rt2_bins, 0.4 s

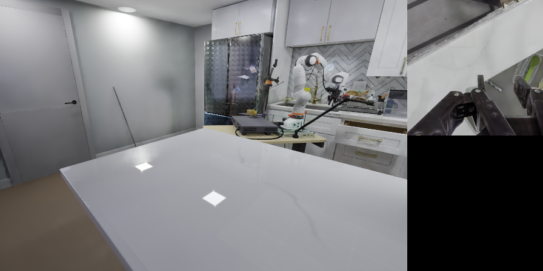R 412 61 73, -14 15 -98, -17 97 17, 40. Camera -1255 -1826 404, 13 94 -31, 99 -14 0

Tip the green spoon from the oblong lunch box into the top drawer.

0 120 212 114 96 171 186 137
